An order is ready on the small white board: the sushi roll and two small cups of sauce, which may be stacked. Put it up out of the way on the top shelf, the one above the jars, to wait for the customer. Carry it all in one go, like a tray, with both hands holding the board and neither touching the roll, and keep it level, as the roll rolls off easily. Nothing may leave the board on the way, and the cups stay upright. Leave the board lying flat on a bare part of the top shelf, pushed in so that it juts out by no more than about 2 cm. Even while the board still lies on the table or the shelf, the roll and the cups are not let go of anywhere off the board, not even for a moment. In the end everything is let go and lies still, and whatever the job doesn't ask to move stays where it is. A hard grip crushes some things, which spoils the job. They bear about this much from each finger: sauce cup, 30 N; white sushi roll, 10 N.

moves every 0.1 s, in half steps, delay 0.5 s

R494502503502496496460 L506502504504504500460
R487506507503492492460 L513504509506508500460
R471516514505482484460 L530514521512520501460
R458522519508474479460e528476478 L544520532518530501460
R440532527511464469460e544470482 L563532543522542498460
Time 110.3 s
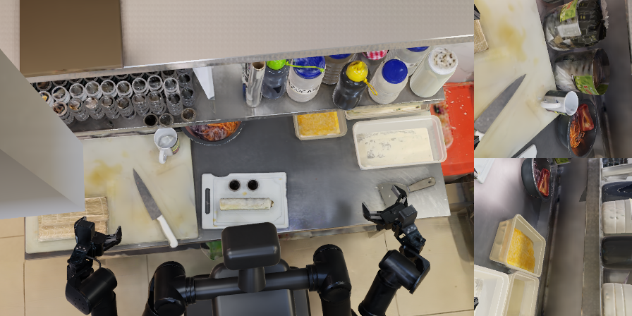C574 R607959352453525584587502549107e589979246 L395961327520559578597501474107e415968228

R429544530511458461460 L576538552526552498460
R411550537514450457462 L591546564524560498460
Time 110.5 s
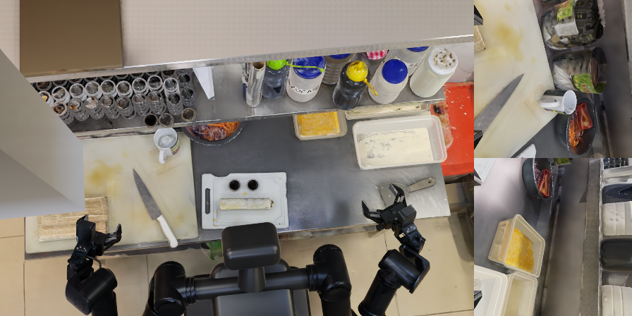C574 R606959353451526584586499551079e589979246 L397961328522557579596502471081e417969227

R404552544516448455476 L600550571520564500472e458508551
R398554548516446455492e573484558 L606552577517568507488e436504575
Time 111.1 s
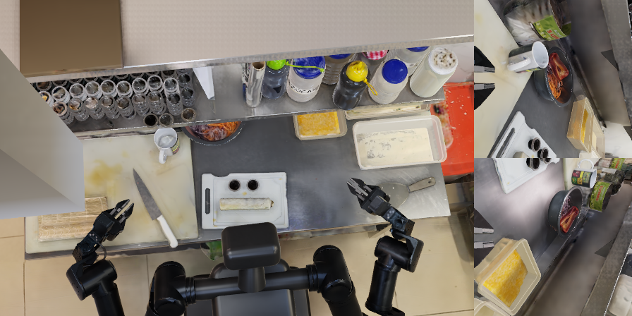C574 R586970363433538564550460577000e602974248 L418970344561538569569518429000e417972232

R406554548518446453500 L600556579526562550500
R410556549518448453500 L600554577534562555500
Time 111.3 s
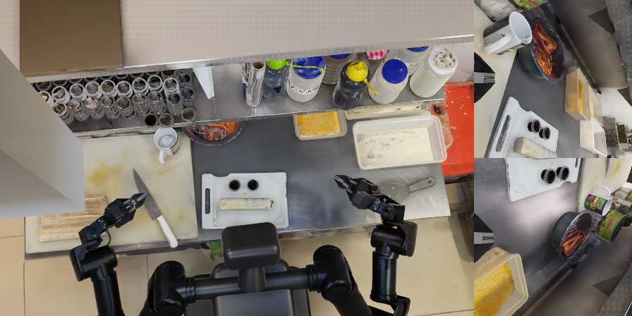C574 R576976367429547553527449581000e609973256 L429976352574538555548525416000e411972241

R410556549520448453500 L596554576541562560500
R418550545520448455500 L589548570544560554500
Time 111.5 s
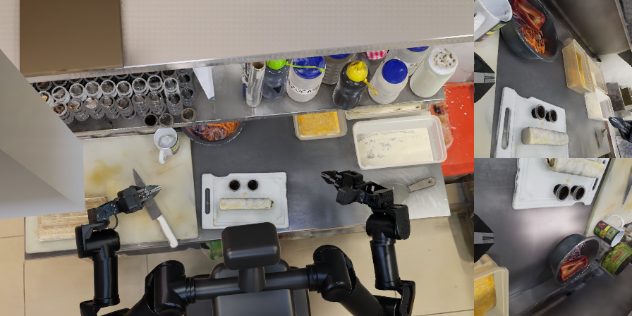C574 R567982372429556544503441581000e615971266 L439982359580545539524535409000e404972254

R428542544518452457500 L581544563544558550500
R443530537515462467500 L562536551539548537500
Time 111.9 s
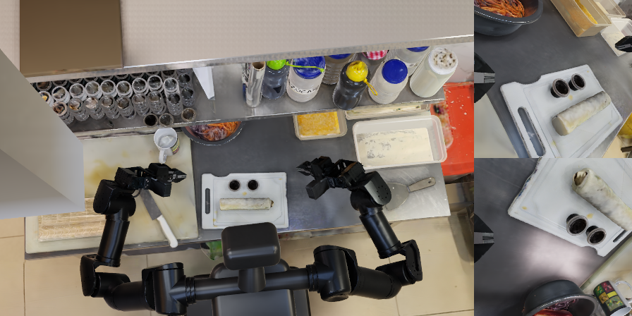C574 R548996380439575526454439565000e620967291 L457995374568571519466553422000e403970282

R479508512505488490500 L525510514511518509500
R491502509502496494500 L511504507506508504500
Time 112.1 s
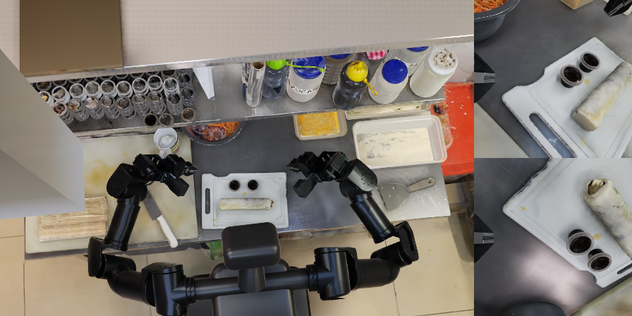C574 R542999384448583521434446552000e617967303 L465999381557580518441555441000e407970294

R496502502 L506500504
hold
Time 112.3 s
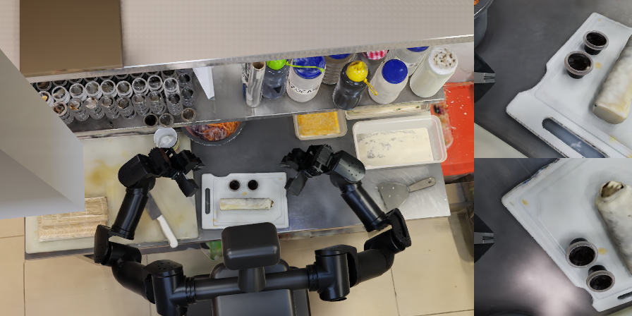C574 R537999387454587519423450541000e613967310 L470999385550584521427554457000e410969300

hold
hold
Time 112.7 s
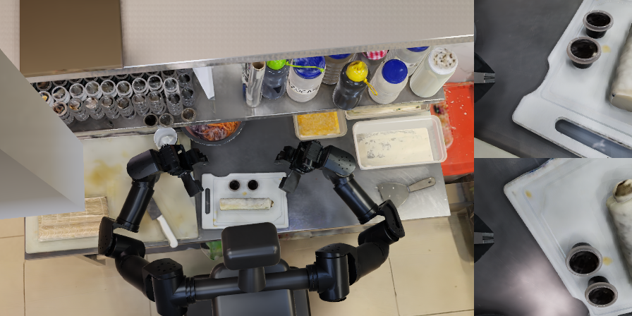C574 R534999388457588519419453536000e610967314 L472999387548585521422552466000e412968304

R502528494 L505528492
R503540490 L507542491
R503544488 L505544488
R501540488 L503538488
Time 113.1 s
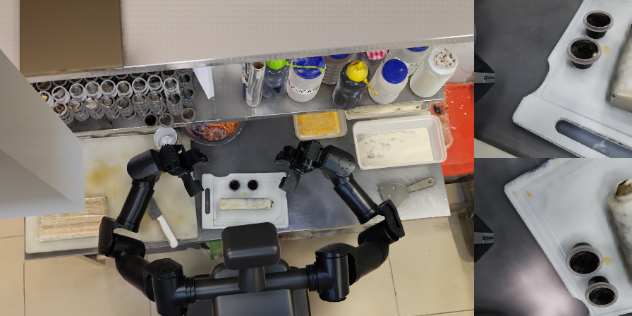C574 R535999389457588519419453535000e610967314 L473999387548585522422553466000e412968304

R501530492 L503528492
R501522492 L503522492
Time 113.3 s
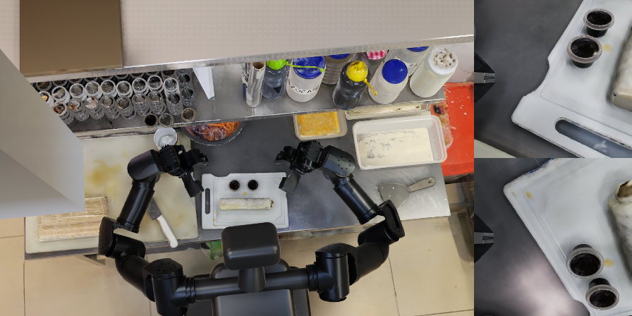C574 R535999389457588519419453535000e610967314 L473999387548585522422553466000e412969303

R499512494 L503512492
R499508492 L501508490
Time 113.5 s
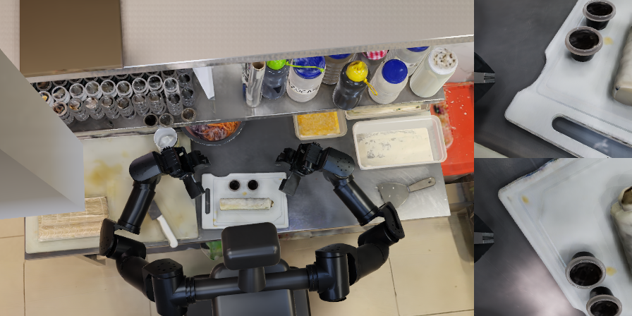C574 R535999388457588519419453535000e610968312 L473999386548585522422553466000e413970303

R499504488 L501504486
R499504484 L500502482
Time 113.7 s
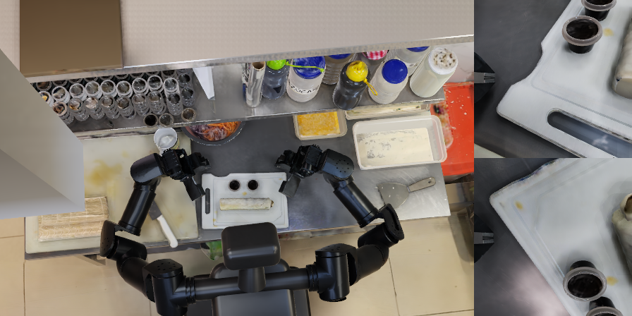C574 R535999387457588519419453535000e610969312 L473999385548585522422553466000e413971302

R502504476500498500500 L498502474500498500500
R504504472500496500500 L499502468498496500500
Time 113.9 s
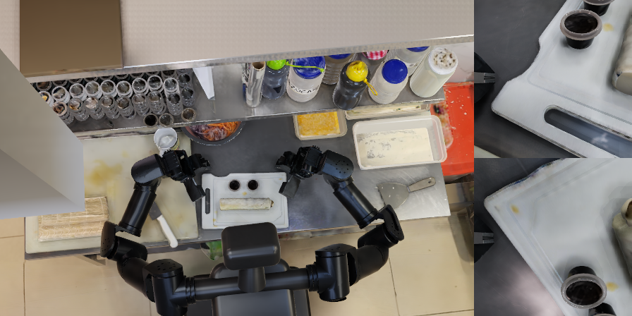C574 R536999387457588519419453535000e610969311 L473999385548585522422553466000e413971301

R507504466 L499502460498496500500
R505504462498496500500 L502502454500496500500
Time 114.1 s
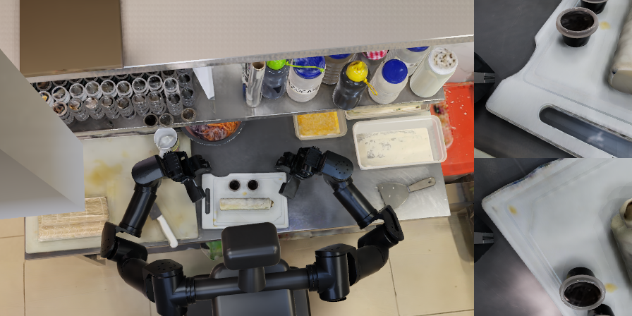C574 R535999386457588519419453535000e610969311 L474999384548585522422553466000e413971300

R504504456498494500500 L501504446500496500500
R504504452498494500500 L501504442498496500500
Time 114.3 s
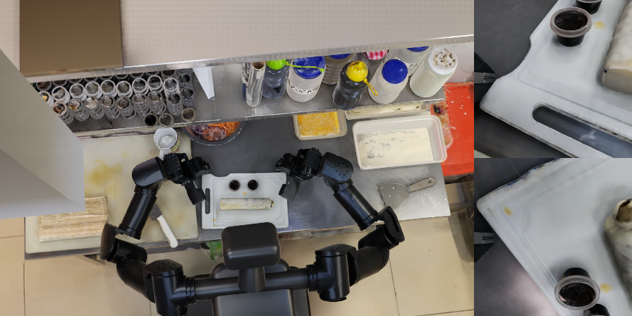C574 R535999384457588519419453535000e611969309 L474999382548585522422553466000e412972298

R504504454498494500500 L501506444498496502500
R506504456500494500500 L502504448500496502500
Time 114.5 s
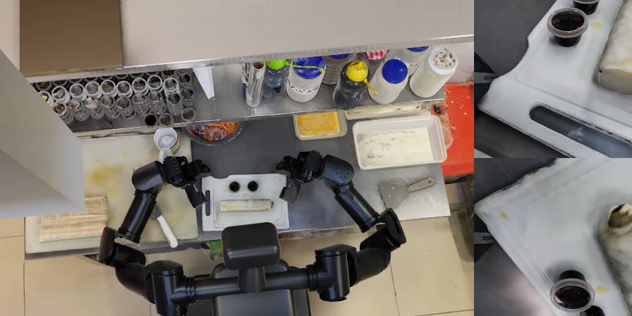C574 R536999381456588519419453534000e612969307 L474999378548585523423553465000e411973295

R505504462 L502504456500496500500
R505504466498496498500 L499504460
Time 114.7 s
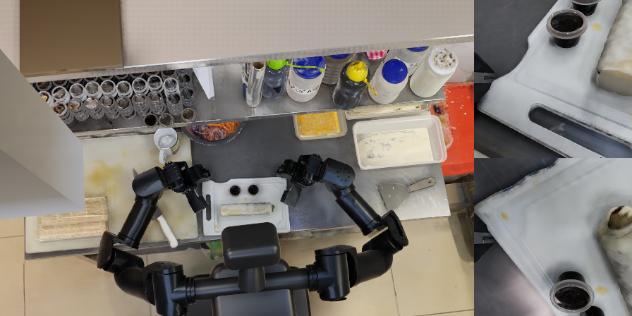C574 R536999378456588518418453532000e614968305 L475999373548584524424554464000e410974290

R502504472 L499502468498498500500
R502504478 L500502474
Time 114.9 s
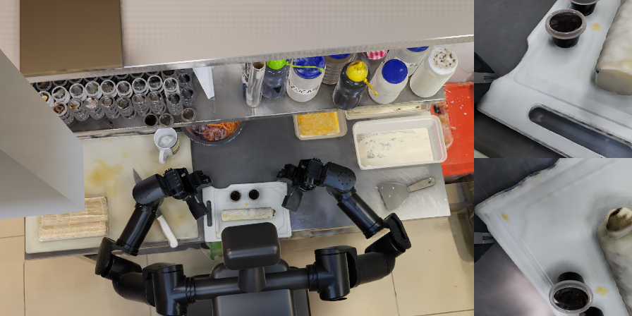C574 R536999373456588517418453531000e616968303 L475999368547585524424553462000e408975285

R501504484 L499502484
R503504488 L497502488500498502500
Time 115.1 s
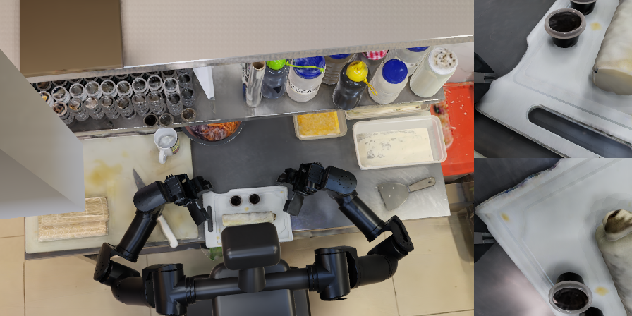C574 R537999370455588516417452529000e617967301 L476999364547585525425553461000e408975280

R503496490501500506500 L497494494504494498500
R503488492503502510500 L497486494508490495500
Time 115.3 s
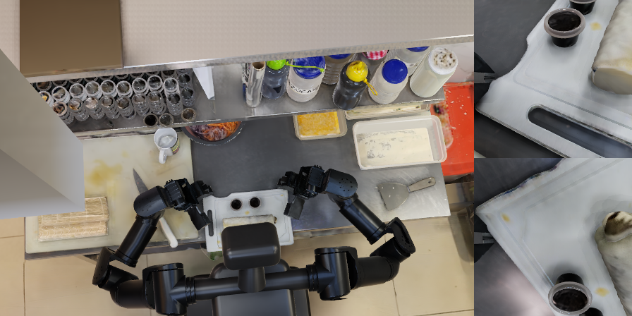C574 R537999368455588516417453529000e618967299 L476999361547585525425553461000e407975277

R509470485508510523500 L493468485519480490500
R510456475513516533500 L490456475529472484500
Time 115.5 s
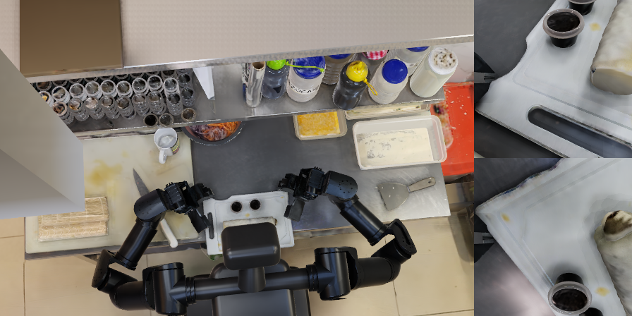C574 R537999366455588516417453529000e619967298 L476999359547585525425553460000e407975276

R527458446514520543500 L487454443534462477500
R533460422514522551500 L485454418537454471500
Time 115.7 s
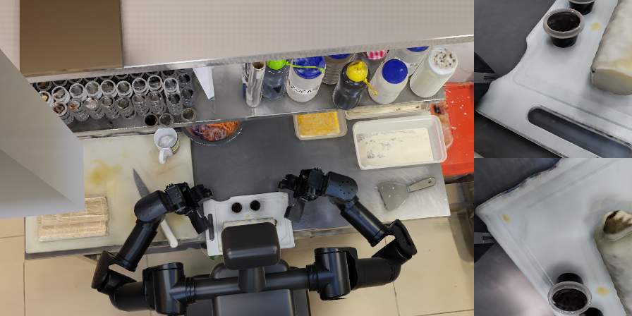C574 R537999366454587516418451529000e620966297 L476999358547584527426554460000e407976274

R547476392510520549500 L485466386531456468500
R549482376510520553500 L483480370525460466500
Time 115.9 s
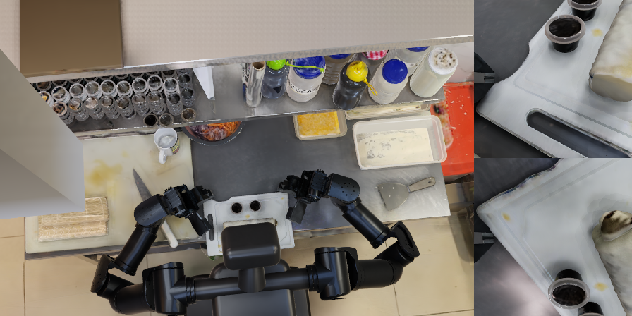C574 R536999366447582521423443529000e622964293 L476999359548580536431560459000e406975267

R553498364508516549530 L481496362519476465530
R557512368505510539530 L482512360513488467530
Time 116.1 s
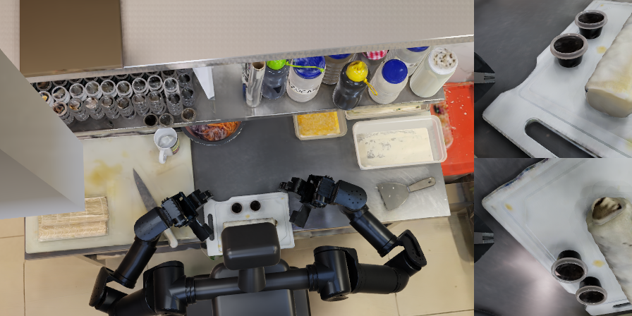C574 R537999363435570531436428529000e627960282 L474999356548569554442571461000e408974252

R552524380509502531523 L481528366510508471523
R548532386512496525506 L485540368510524473507e444410493
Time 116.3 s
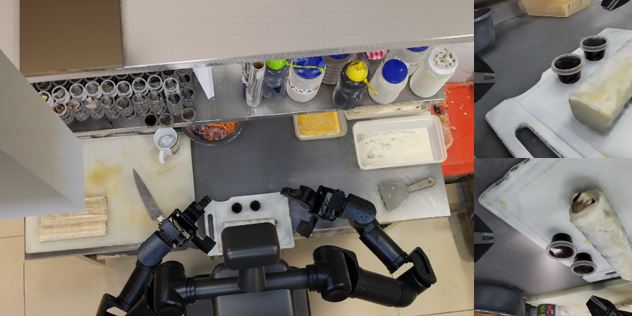C574 R541999355426555539452416527000e628955267 L473999347545554571457583465000e413967231

R540548407514492521500 L485558392512536479500e427466532
R532558424516492519500 L491570413516542481500
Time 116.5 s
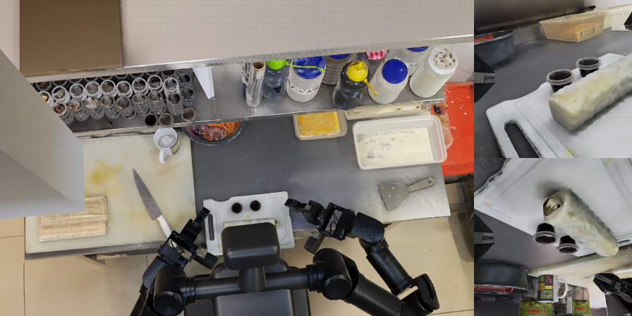C574 R545999342419537545471407524007e625951250 L473998335545539580473592471006e419955214

R517560459515492515500 L492570455517536485500
R505556484513494513500 L498564482517530487500
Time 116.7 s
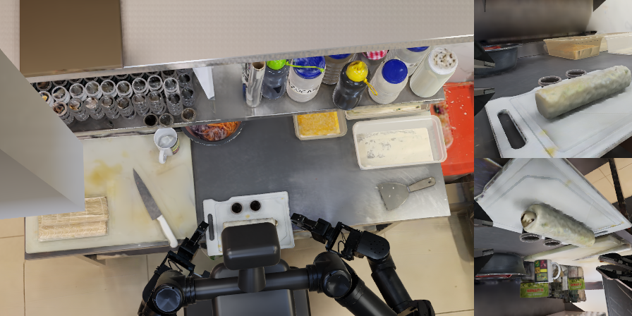C574 R550999329415524546483403518029e621947239 L471999322551527582485596478028e418944207

R500538502511496509500 L500544500515520491500
R498524506508498505500 L501530508508512497500
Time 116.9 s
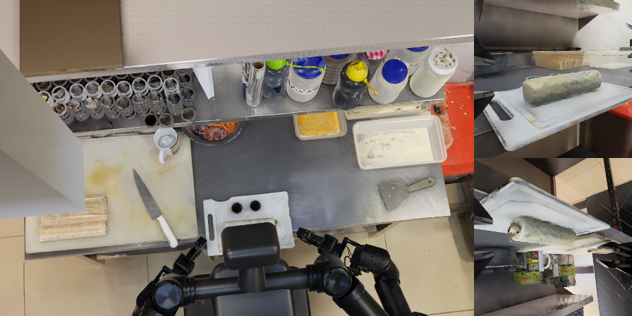C574 R554999319411514544490401512029e618947235 L471999309563517576491598485029e412939209

R500510506 L501512506504506498500
R500504504 L500502504
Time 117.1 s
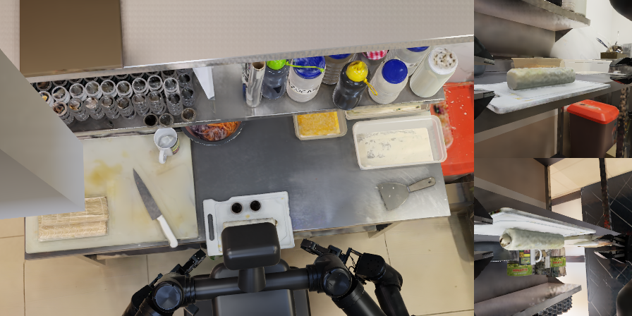C574 R556999313409507542496400506029e617949236 L470999303573508567496600492029e407943214

hold
hold
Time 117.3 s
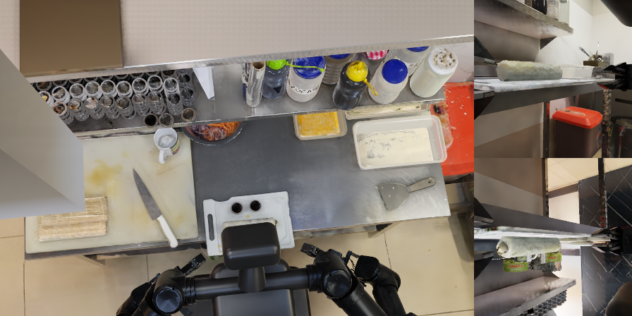C574 R556999313409502541499400502029e616953238 L470999303579502562499600498029e406949219

hold
hold
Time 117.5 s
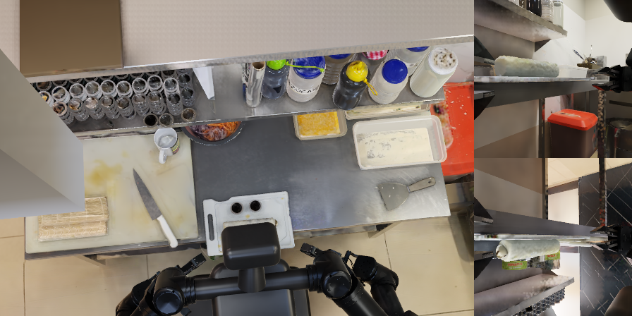C574 R556999313408500540500400500030e616954239 L470999304580500560500600500029e405951221

R492498505 L506500504
R485498509 L511500511
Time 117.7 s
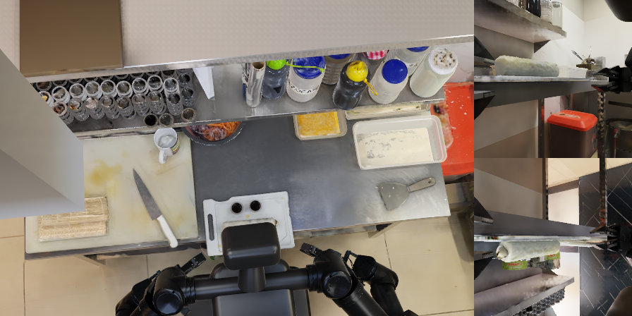C574 R556999313408500540500400500030e616954239 L470999304580500560500600500029e405951221

R466496519 L524500524
R452498526 L535498535
R452494526 L535494535
R456494524502498502500 L532494531
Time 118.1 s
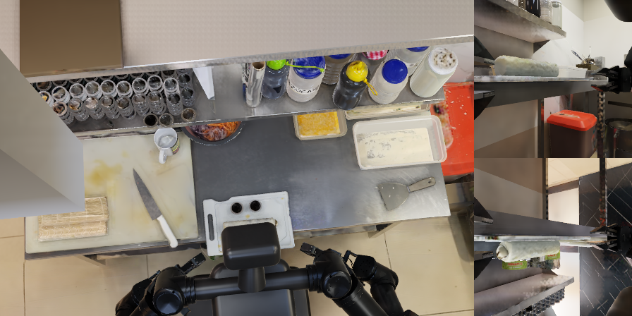C574 R556999314408501540499400500030e616955239 L470999304580500560500600500029e405952222

R468496517500498502490 L522496520500498500490
R479496510500500502490 L515496513500498500490
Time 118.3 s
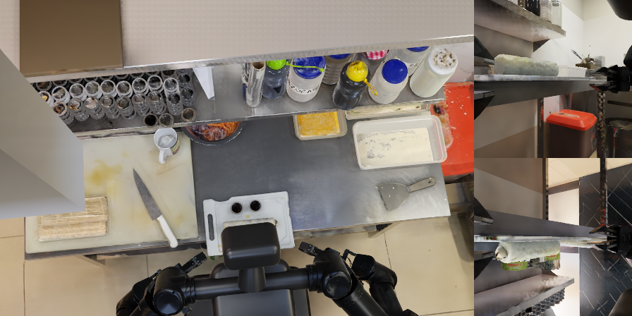C574 R553999315408501540499400501030e615956240 L472999306580501560499600500029e406954222

R492496505500500500474 L507498507500500498474
R496496502500500500479 L504498504502500498479
